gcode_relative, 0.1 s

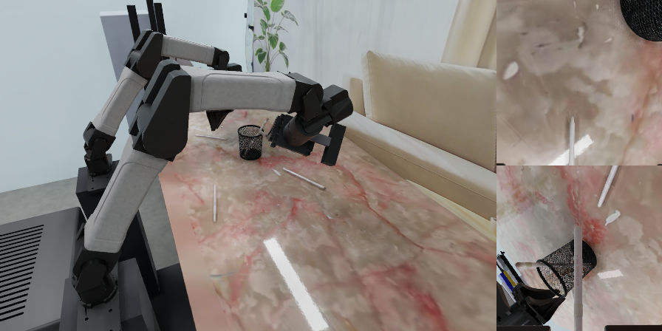R 446 -61 183, 20 73 -65, -54 -47 -70, 5. L 403 307 50, 3 -28 -96, -58 -78 22, 31. Camera 142 -631 530, 32 76 -56, 92 -39 0

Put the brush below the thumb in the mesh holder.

T1 G91 G1 X-0.4 Y11.7 Z6.1 A2.1 B3.4 C-1.1 S0.0
T2 G91 G1 X0.0 Y0.0 Z0.0 A0.0 B0.0 C0.0 S30.8
